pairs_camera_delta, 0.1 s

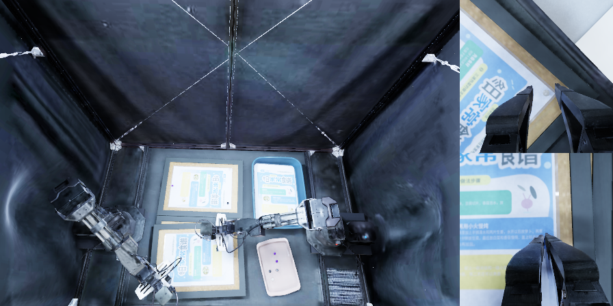R -92 368 1153, -61 37 70, -3 -90 44, 0. L -252 520 1016, 26 66 71, -70 63 -34, 25. Camera 1238, 3 -44 -90

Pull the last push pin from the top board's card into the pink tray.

R: position x=+4 y=+5 z=+10 rotation rx=+0.2 ry=+1.5 rz=-1.0 | L: position x=-14 y=+6 z=+22 rotation rx=+2.6 ry=-1.8 rz=+2.2 grip=+1
